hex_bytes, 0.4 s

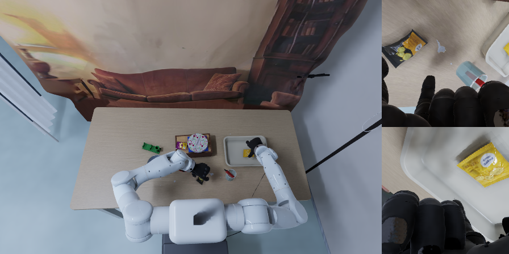R 428 1334 586, -9 99 -6, -4 -7 -100, 80, tips -26 -100 197, -19 -201 203, -6 -136 119, 4 -134 105, 26 -135 103. L 68 1337 417, -7 100 0, 97 7 -22, 63, tips -5 116 199, 5 193 198, -2 143 106, 14 142 90, 39 133 86. Camera 1410, 0 87 50, 100 0 0

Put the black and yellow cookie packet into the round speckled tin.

8008008008008008001C78008008008008008008008008008008008008008008007EC83881C7E374999D5A9800800800800800800800800800800800800800800800
